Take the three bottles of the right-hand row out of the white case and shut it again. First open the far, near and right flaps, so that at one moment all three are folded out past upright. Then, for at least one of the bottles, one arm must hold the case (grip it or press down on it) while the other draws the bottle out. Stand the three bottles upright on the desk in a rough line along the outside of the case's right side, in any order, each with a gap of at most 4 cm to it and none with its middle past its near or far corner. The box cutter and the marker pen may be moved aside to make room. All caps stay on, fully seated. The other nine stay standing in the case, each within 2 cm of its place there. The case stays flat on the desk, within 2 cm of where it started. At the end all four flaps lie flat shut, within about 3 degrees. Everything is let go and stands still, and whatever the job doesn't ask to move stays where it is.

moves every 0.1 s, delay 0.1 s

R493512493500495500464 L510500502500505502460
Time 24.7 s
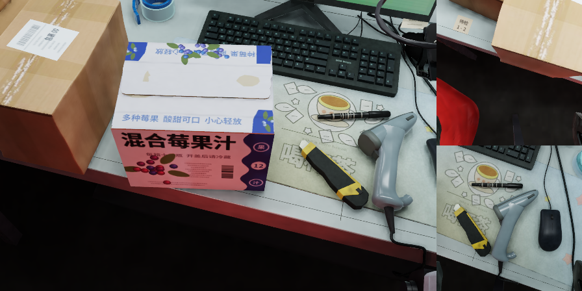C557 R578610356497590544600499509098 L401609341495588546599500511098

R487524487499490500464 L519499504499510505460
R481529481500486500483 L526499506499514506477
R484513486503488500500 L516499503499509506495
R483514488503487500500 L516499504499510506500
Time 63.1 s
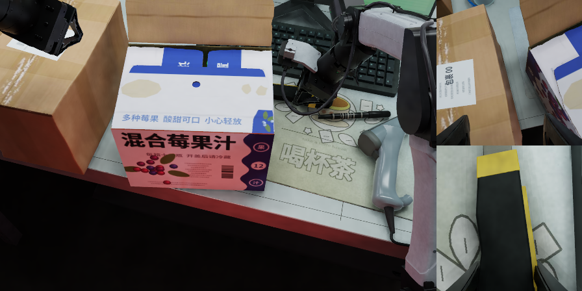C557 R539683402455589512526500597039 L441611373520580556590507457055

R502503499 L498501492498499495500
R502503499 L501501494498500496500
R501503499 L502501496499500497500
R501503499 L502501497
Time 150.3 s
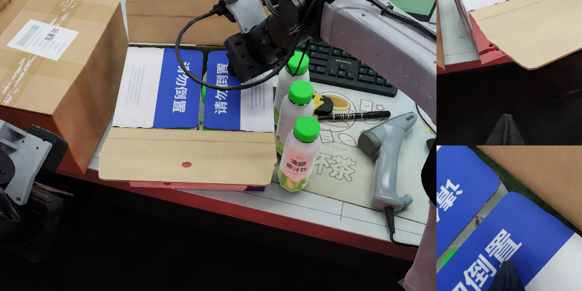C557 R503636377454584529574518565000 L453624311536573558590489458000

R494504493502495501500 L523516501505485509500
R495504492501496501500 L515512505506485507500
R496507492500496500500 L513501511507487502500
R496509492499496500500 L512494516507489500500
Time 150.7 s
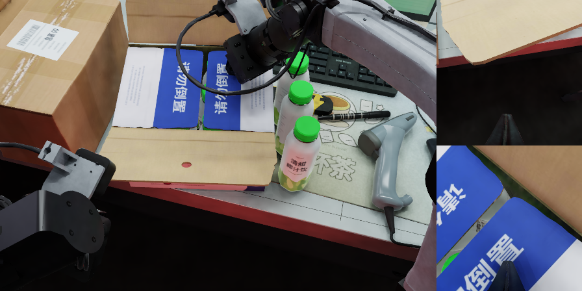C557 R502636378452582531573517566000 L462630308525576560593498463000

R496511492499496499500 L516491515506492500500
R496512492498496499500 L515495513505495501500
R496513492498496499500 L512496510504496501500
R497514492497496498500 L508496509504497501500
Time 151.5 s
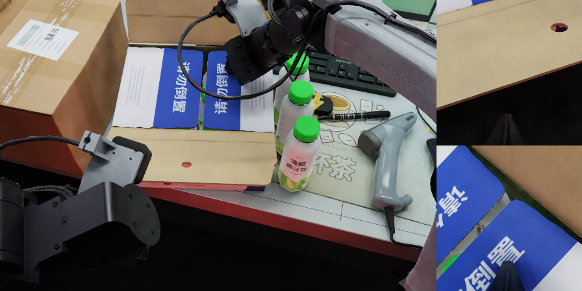C557 R502636378451580533572517567000 L472629312522574563595499469000

R497524491496497497500 L497497505504498501500
R497526491495497497500 L496497505504498501500
R498526491495497496500 L496497505504498501500
R498526490494497496500 L496497505504497502500
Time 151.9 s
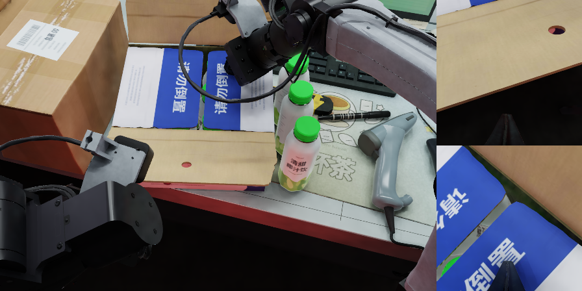C557 R501636378450579534572517567000 L472629312522574564595498469000

R498526490494497496500 L495497505504497502500
R498526490494497495500 L495497505504498502500
R498526490494497495500 L495498505503498502500
R498526490494497495500 L495498504503498502500
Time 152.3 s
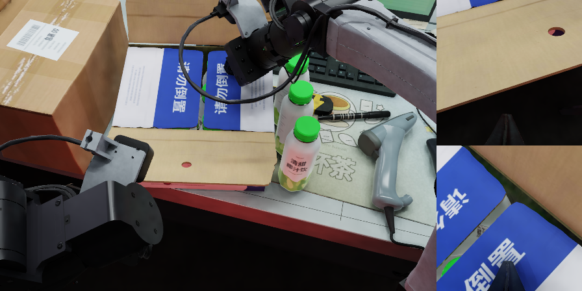C557 R501636378449579535572517567000 L472629312522574564595498469000

R498526491494497495500 L495498504503498502500
R498526491494497495500 L495498504503498502500
R498526490494497495500 L495498504503498502500
R498526491494497495500 L495498504503498502500
R498526490494497495500 L495498504503498502500
R498526490494497495500 L496498504503498502500
R498526491494497495500 L496499503502498501500
R498526491494497495500 L498499502
R498526490494497495500 L498500501
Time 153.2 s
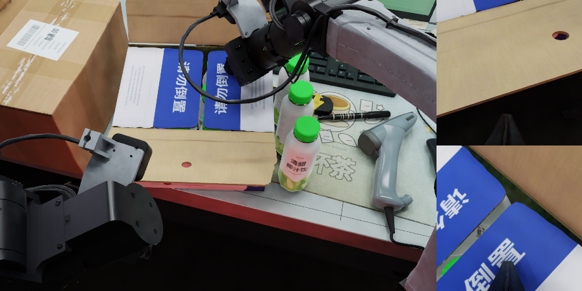C557 R501636378449579535572517567000 L472628313521573566595500470000

R498526491494497495500 L498500501
R498526491494497495500 L498500501
R499526491494497495500
R498526491494497495500
R498526491494497495500
R498526491494497495500
R498526491494497495500
R498526490494497495500
R502503491494496496500 L502487519
R505481492495495496500 L504473537
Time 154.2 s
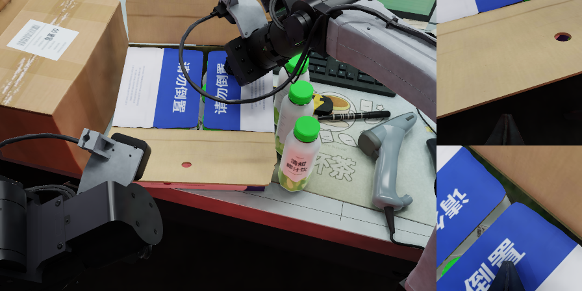C557 R502636378450580534572517567000 L471627315519572567596500472000

R510473495499490499500 L506465540
R512468504506486505500 L507467532500506502500
R515462509511484508500 L507470525499507503500
R509464505510486508500 L505481516498507503500
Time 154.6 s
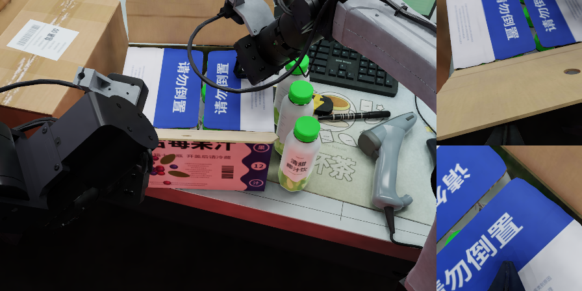C557 R507635375451584525568519571000 L472616327518570569597499476000

R511461504512485509500 L505486521498506502500
R518458504513483510500 L505489528497506502500
R527454506515482511500 L505487536498505502500
R517455504515485510500 L507492524498506501500
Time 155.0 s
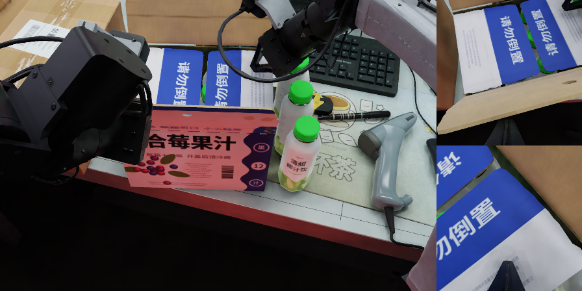C557 R514634377445581521560520577000 L472610336517571568597500476000

R516455505517484510500 L507497526498506501500
R522456506517484510500 L507499532498506500500
R531456511518483510500 L507500542497505500500
R522461509516486509500 L508502530497506500500
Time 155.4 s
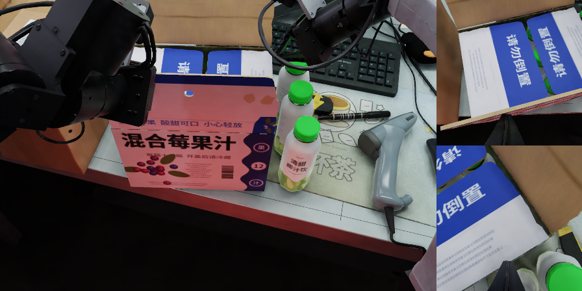C557 R524629379438576520550519584000 L472608346516572567597501476000

R511468518517484509500 L509509528497506500500
R506478525515483509500 L508514530496506499500
R507482533516483509500 L507519538495505500500
R506482524514487508500 L507516527496505500500
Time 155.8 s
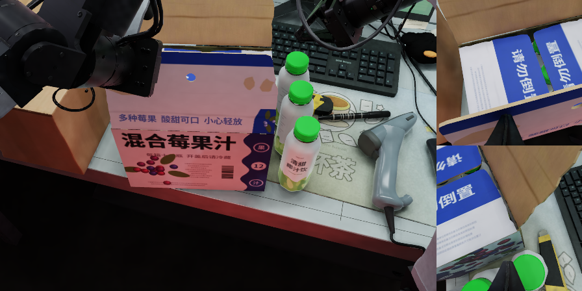C557 R530624386432570520539513591000 L472610357516574565597501475000

R499480527516487507500 L508521523496506500500
R495477532517487507500 L507524522496506499500
R495480541518487508500 L506534527495505500500
R498485529513490507500 L505531519494505500500
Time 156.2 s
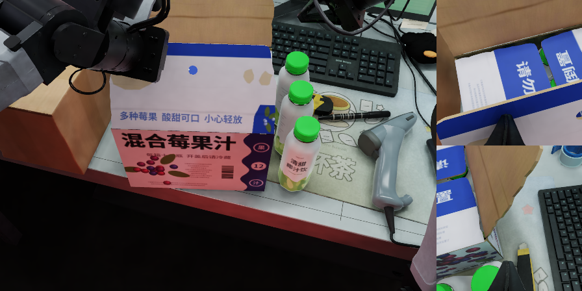C557 R531623396426565519529505596000 L473616366516576564597501475000

R489487526514490506500 L504536512494505501500
R479485527516490505500 L504540509494504501500
R474486531517490505500 L503547509493504501500
R463489518512492505500 L502546505492504502500
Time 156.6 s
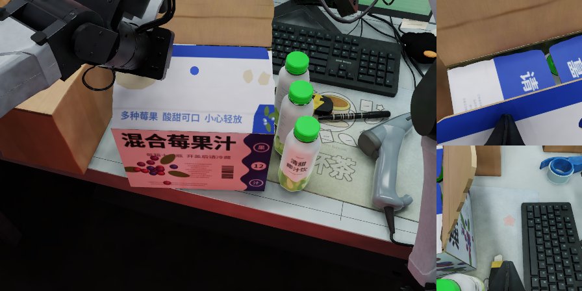C557 R529624409423560521522493597000 L474624372516577562597501474000

R455490504507493504500 L501540502493504501500
R450486495504495504500 L502532500495504500500
R463488494501498503500 L501525500496503500500
R481491496 L501526498496503500500
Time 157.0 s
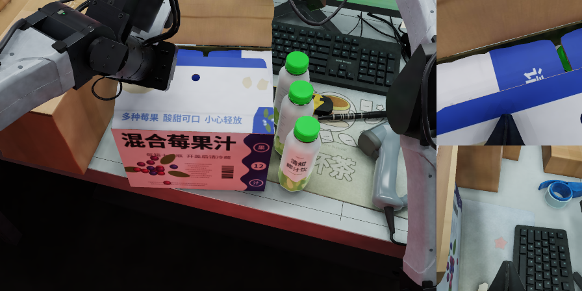C557 R516624411420557520515487598000 L474631373516578560596501473000

R495493497 L501528499496503500500
R499491498 L500531497496503501500
R500489498 L500531497496503500500
R500489498 L500531497496503500500
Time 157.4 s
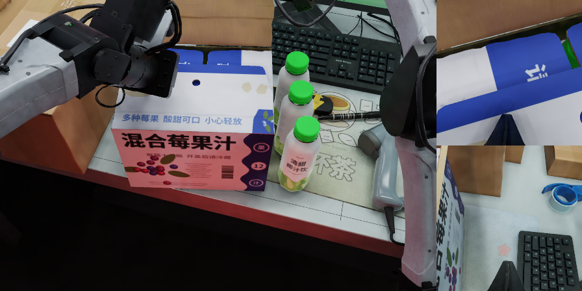C557 R513625411420557519516489598000 L474635373516578560596501473000

R499489498 L500531497496503500500
R499489498 L498519492494503502500
R499489498 L497507489492503502500
R496476481499498501500 L495486486493503502500
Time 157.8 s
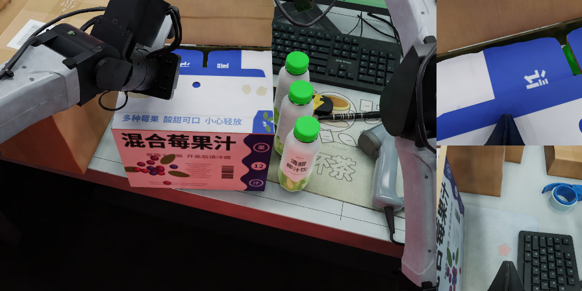C557 R513625411420557519516489598000 L475636374517577562596500473000

R493464464496497500500 L496467486495503500500
R493459454498496500500 L495459484499503498500
R491450452504496501500 L494457481503503496500
R493451448505495501500 L491463476503503496500
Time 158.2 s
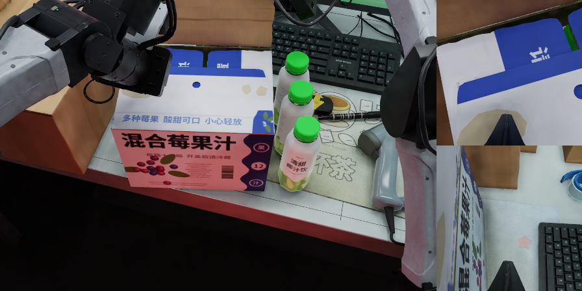C557 R513625402422562511515500599000 L471630368513582555596503473000

R494463449505495499500 L488468473503503496500
R497479451504496497500 L485473471502503496500
R497489454503496496500 L483479470501503497500
R497498457504496495500 L477486472499503498540
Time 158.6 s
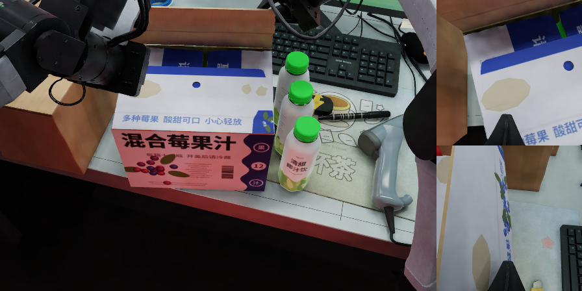C557 R512620385425565507511502599000 L464617358515579559596501473000

R498504461505497494500 L472491476498503499540
R499509464504497493500 L471493480498503499540
R500511471504498493500 L469493482498504499540
R500513478505499494500 L467493484498505499540
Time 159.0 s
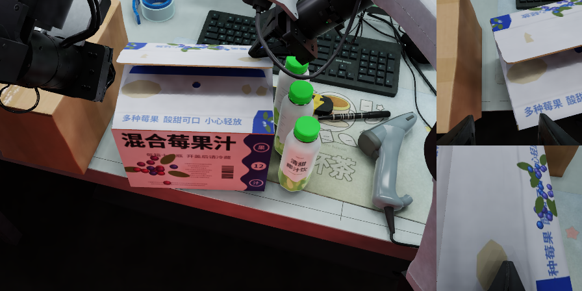C557 R511627375430571504508502600000 L454612353514579560597502476058

R500512483505499496500 L470495486498506499521
R500509487504499498500 L485499490498507499506
R500506490504500500500 L499503493498508498500
R500504493503500500500 L506505496498507498500
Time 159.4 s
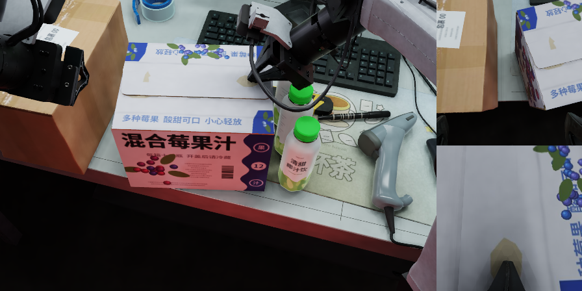C557 R511635371433574505507499600000 L444609350513579559597502476087

R500509493 L505505496498505498500
R500514493 L504505497498504498500
R500519493 L504505497498504498500
R500524493497499498500 L504505497498504499500
